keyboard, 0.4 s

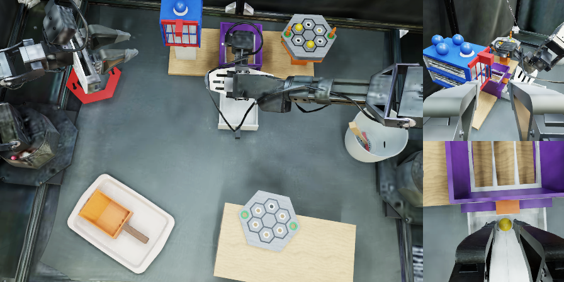R 81 880 423, 4 88 48, 100 -1 -7, 17. L -151 646 393, 87 27 40, 42 0 -91, 29. Camera 916, 1 96 30, 100 -1 0

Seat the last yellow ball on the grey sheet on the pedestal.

R> d1 r21 x6
